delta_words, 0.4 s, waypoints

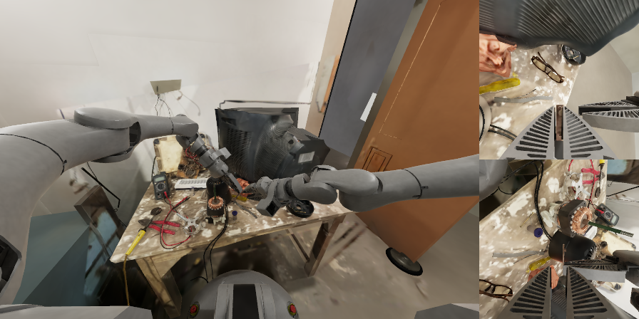R 36 420 484, -53 61 59, -66 -73 16, 25. L -1 433 528, 65 74 -16, 52 -59 -62, 11. Base. Camera 589, 0 45 89, 100 -1 0

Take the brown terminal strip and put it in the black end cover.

R left 27 up 5 near 7 ccw 1 close 1 L left 8 up 2 tipnear 1 ccw 2 close 5 B500500500
